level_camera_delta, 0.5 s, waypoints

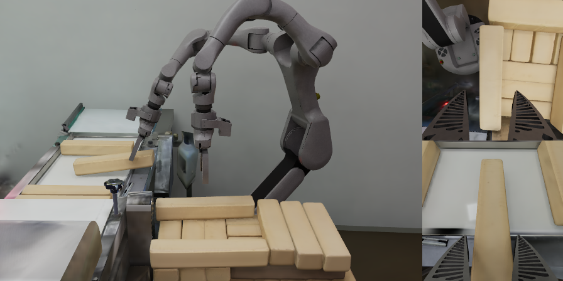R -351 780 1963, -41 91 0, -1 0 100, 98. L -25 690 1536, 0 100 0, 9 0 -100, 97. Camera 876, 0 34 94, 100 0 0

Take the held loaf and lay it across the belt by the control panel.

R502499502500501500501 L500500500500500500501
